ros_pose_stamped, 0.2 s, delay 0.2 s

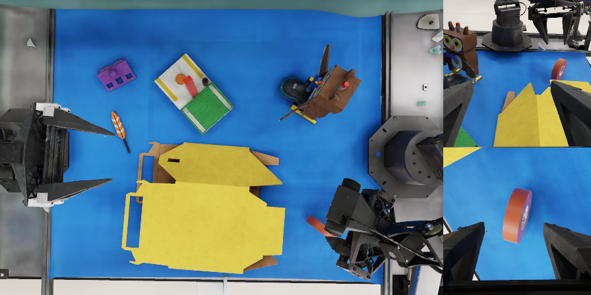R -145 -246 153, -15 24 -96, 86 -44 -25, 49. L -7 180 291, -2 -100 -7, -100 1 5, 64. Camera 3 -3 722, 2 0 -100, 2 -100 0
right_pose: {position: {x: -0.1451, y: -0.2458, z: 0.1534}, orientation: {x: -0.848, y: -0.509, z: 0.003, w: 0.145}}
right_gripper: {position: 0.0492}
left_pose: {position: {x: -0.0066, y: 0.1803, z: 0.2913}, orientation: {x: 0.526, y: -0.507, z: 0.466, w: 0.500}}
left_gripper: {position: 0.0642}

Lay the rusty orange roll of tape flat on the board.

right_pose: {position: {x: -0.1709, y: -0.2531, z: 0.1371}, orientation: {x: -0.881, y: -0.473, z: 0.007, w: 0.025}}
right_gripper: {position: 0.0480}
left_pose: {position: {x: -0.0065, y: 0.1803, z: 0.2915}, orientation: {x: 0.526, y: -0.506, z: 0.466, w: 0.500}}
